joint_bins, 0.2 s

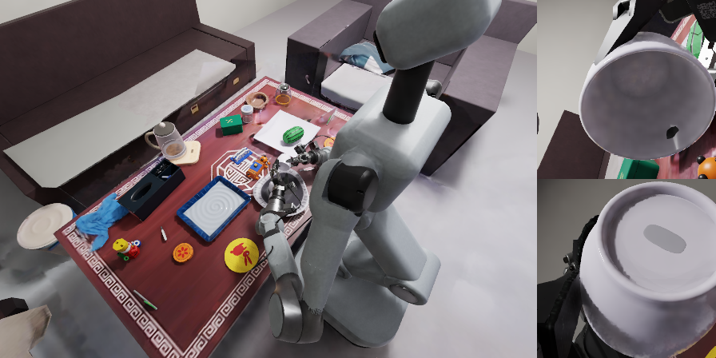R joints -76 69 14 80 59 -19 -72, 319 -3 200, 33 89 31, 55 9 -83, 68. L joints 81 -43 3 -106 48 -30 -18, 314 11 203, 53 -85 -1, -39 -23 -89, 100. Camera -49 535 1035, 36 -43 -83, -76 -65 0

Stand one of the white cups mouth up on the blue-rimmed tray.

128 128 128 128 128 128 128 144 126 125 129 128 128 129 131 255
